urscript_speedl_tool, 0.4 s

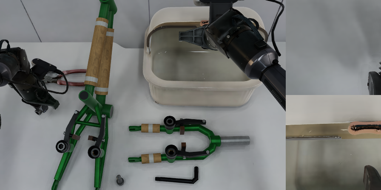R 137 584 533, 4 77 63, 100 0 -6, 12. L -348 804 482, 0 100 0, 88 0 -48, 11. Camera 852, -5 84 54, 100 5 0

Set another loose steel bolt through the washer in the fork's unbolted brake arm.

speedl(in_tool([-0.019, -0.001, -0.054, 0.00, 0.00, 0.00]), a=5) # right
rq_move(224) # right
speedl(in_tool([0.000, 0.000, 0.000, 0.00, 0.00, 0.00]), a=5) # left
rq_move(255) # left
